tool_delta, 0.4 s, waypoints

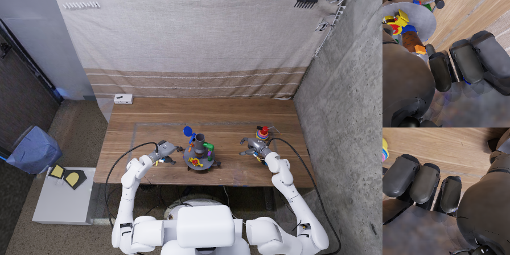R 290 1193 602, -45 89 8, -27 -6 -96, 60, tips -56 -130 234, -56 -200 235, -22 -142 136, 2 -144 130, 17 -149 127. L -112 1170 547, 13 98 12, 26 -15 95, 57, tips -79 136 216, -78 203 217, -40 150 120, -16 154 117, 1 158 112. Camera 1402, -1 84 54, 100 2 0

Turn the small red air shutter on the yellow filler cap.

R500500500500500500502t500500500i500501500r500500500 L560500500503480469503t500500500i500500500l500500500
